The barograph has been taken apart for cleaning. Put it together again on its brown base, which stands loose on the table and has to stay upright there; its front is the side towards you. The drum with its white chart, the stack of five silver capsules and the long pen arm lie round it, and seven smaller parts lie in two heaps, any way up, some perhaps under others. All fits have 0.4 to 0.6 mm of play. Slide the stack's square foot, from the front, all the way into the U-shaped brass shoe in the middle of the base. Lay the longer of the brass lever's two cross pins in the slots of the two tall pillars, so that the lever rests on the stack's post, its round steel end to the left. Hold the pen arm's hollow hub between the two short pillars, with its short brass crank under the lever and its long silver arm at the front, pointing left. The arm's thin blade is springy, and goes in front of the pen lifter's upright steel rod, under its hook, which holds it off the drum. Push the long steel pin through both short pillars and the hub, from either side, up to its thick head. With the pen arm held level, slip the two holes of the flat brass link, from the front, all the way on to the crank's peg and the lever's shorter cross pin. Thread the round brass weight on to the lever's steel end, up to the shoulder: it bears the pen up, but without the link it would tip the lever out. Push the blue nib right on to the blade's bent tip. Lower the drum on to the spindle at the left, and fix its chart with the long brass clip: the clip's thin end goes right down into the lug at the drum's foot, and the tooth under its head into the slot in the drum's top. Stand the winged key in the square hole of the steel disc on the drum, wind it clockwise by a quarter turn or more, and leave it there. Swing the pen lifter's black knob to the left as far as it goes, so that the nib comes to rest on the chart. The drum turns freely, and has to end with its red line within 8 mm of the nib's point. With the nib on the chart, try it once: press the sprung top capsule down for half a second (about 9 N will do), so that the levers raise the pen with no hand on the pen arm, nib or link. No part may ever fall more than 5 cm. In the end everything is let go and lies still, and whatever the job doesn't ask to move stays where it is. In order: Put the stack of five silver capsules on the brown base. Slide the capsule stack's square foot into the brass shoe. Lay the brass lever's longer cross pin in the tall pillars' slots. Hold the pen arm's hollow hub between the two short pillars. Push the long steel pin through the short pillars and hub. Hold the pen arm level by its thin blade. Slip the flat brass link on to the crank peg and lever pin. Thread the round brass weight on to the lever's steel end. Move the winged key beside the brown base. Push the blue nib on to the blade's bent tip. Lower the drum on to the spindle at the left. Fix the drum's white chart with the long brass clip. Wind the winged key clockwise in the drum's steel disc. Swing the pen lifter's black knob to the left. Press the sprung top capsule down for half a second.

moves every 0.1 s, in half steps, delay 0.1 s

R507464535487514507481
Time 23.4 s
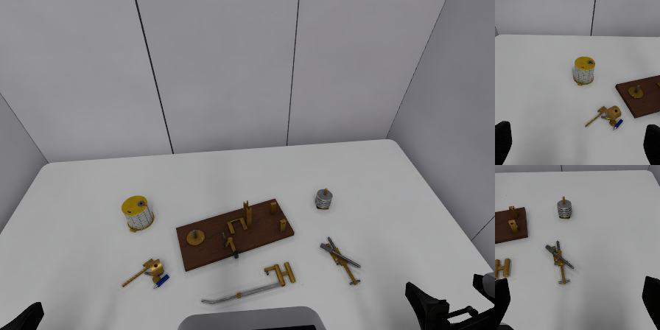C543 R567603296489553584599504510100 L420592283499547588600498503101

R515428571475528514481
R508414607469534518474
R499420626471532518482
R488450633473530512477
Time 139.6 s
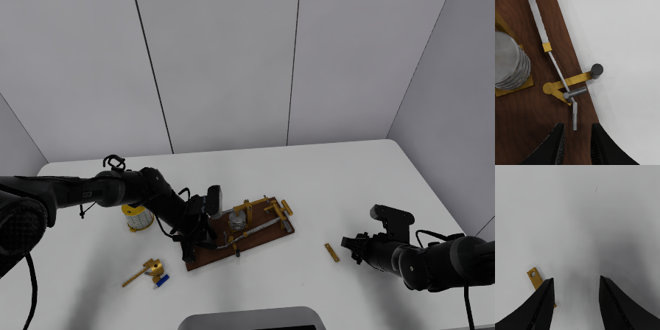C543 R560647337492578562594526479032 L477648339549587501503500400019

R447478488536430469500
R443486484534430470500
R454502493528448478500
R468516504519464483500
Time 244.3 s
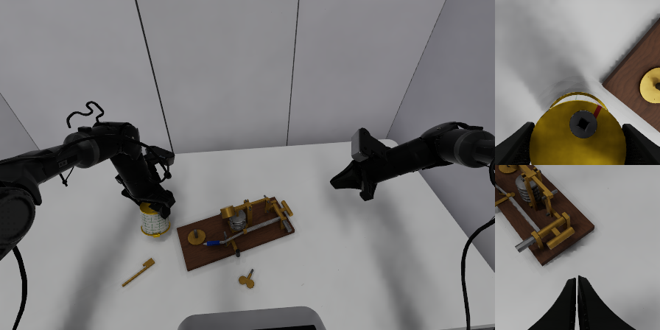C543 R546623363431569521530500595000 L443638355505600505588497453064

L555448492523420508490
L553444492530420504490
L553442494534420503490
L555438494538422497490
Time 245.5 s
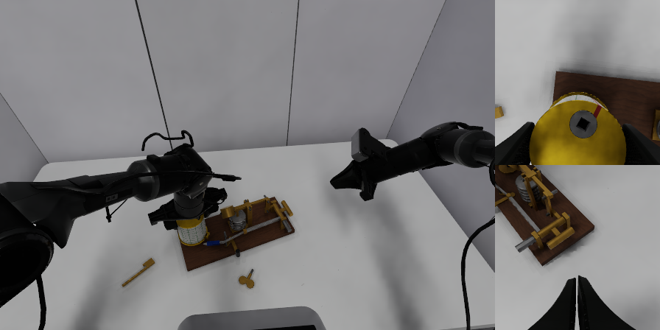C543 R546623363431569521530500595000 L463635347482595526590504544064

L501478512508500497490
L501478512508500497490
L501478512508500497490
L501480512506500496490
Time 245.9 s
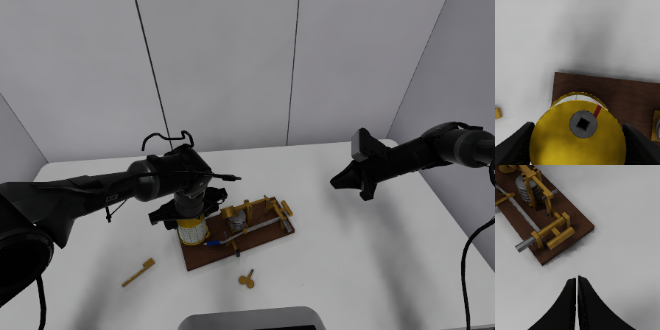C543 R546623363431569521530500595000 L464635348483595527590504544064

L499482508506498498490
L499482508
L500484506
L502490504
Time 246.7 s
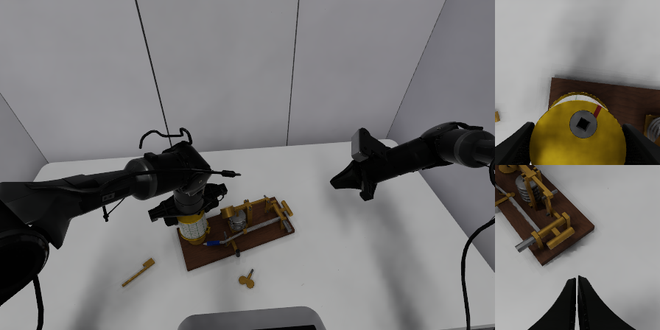C543 R546623363431569521530500595000 L464633349483594530590502545064

hold
L500502498498500498490
L498502498496498498490
L500508498
L500514498
L500520500496498498490
L496524502
L494528502496500502490
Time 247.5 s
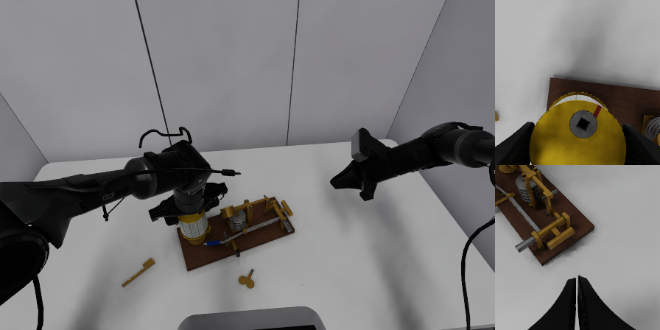C543 R546623363431569521530500595000 L464633349484594530589501545064

L494528502
L496530500
L494534500
L496532498
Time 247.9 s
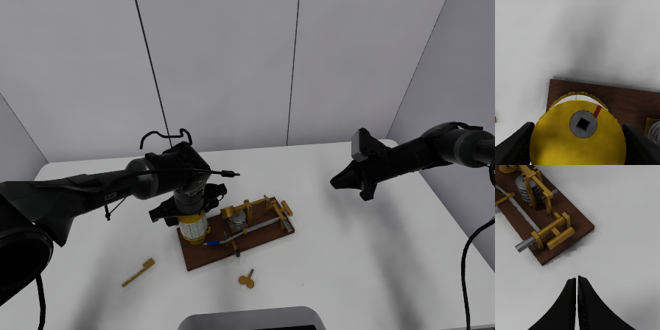C543 R546623363431569521530500595000 L464635350484594529589501545064

L496532498
L494534500
L494534500
L500500500500500500490
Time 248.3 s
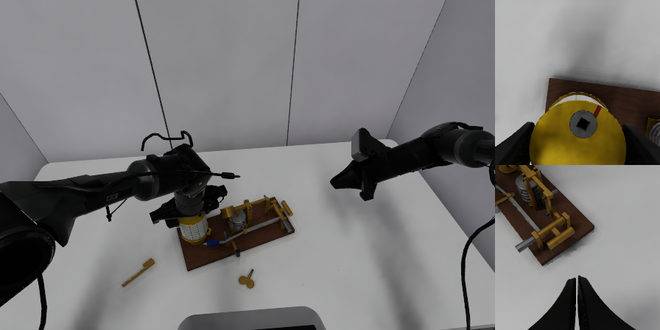C543 R546623363431569521530500595000 L464636350484594529589501545064

L500500500
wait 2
L498500502500502502490
L500502500500502504490
L500502500500504506490
L502502498498506506490
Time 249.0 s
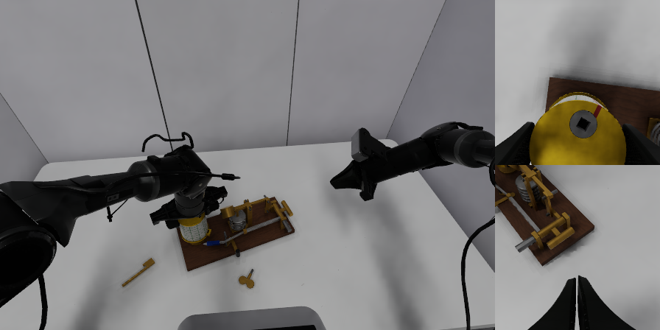C543 R546623363431569521530500595000 L464636349484594529589501545064

L500508500498504504490
L500516502
L498524502500500500490
L496528502
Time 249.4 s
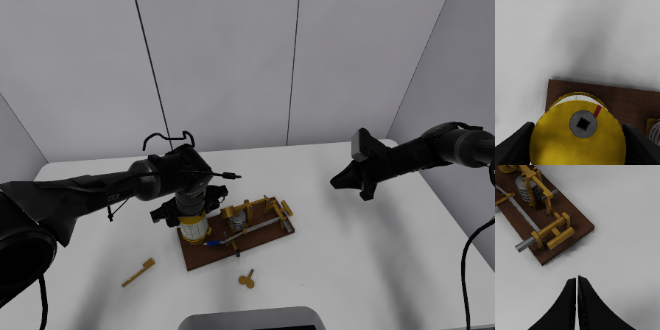C543 R546623363431569521530500595000 L464635350483594530589502545064

L494534500
L500500500500500500490
hold
L498504500
L498504500
L498504500
L498494498
L500484498
L498490496
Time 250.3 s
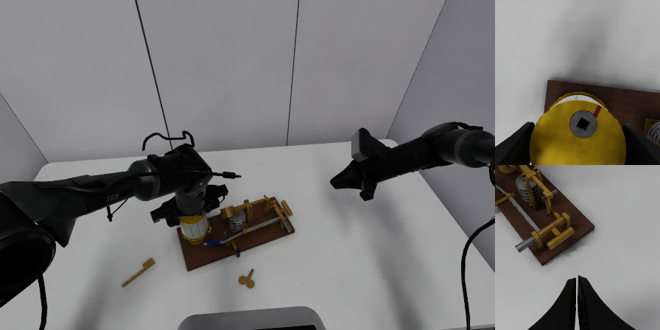C543 R546623363431569521530500595000 L464635350484594531589501545064

L499502492496500500490
L499512490494500502490
L497516488494500502490
L499514490
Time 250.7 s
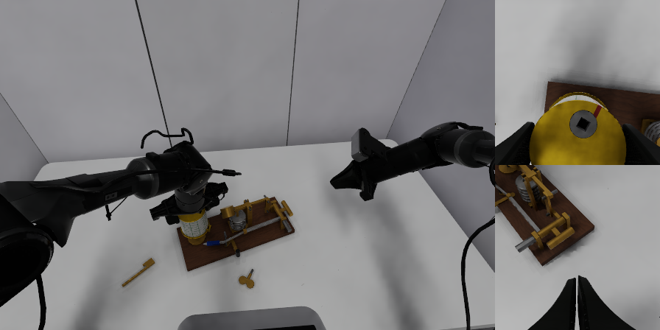C543 R546623363431569521530500595000 L464634350484594531590501545064

L499512492
L501512492
L499512492
L501512492
L500512494
L501512492
L500510494
L500508496
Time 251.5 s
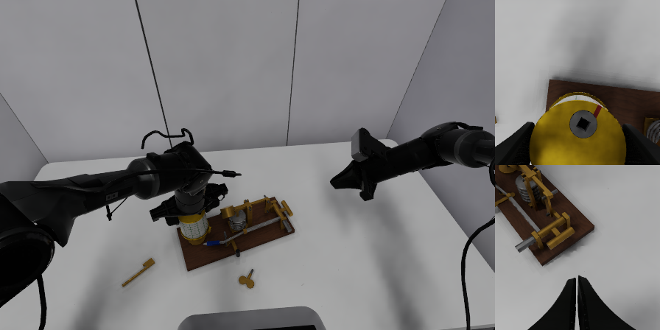C543 R546623363431569521530500595000 L464634350484594530589502545064

L498506498
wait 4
L500502500502502500490
L498506504
L497510510506500498490
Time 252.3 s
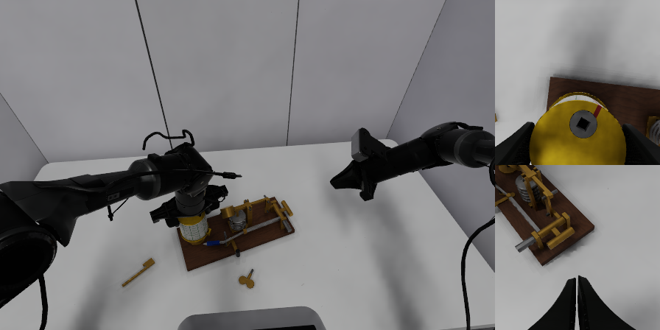C543 R546623363431569521530500595000 L464635349483594528589503545064

L499510514508500499490
L499514512506500498490
L499516510
L499514510
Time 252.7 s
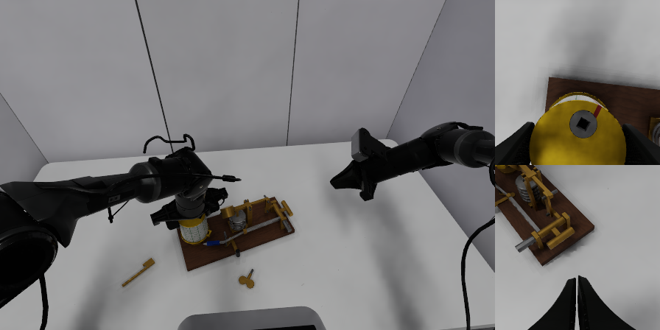C543 R546623363431569521530500595000 L464637349484594529590502544064

L499512510
L499512510
L499510510
L499512510
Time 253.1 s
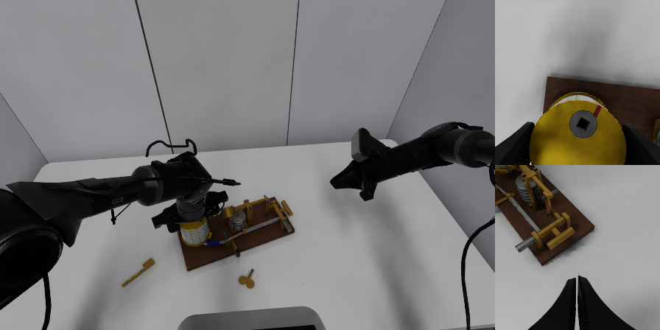C543 R546623363431569521530500595000 L464640349484594529590502544064

L499512510
L499510510
L499512510
L499514510
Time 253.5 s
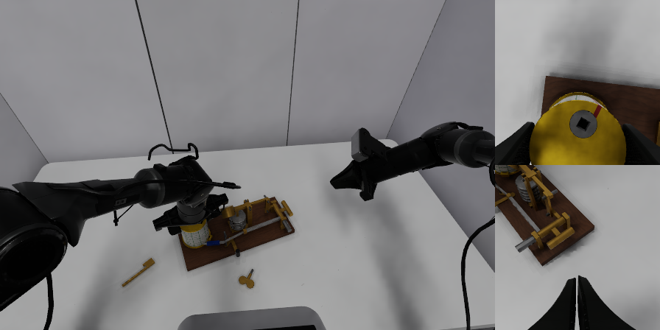C543 R546623363431569521530500595000 L464642349484594529589502545064

L499514510
L500500500500500500490
L500500500
hold
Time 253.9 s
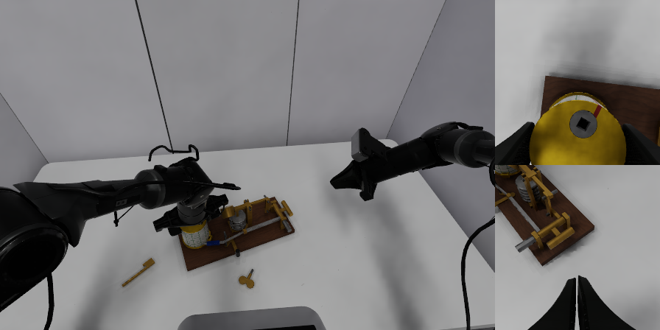C543 R546623363431569521530500595000 L464642349484594529589501545064

hold
L500500502500500500518
L500500502500500500518
L500500502500500500512
hold
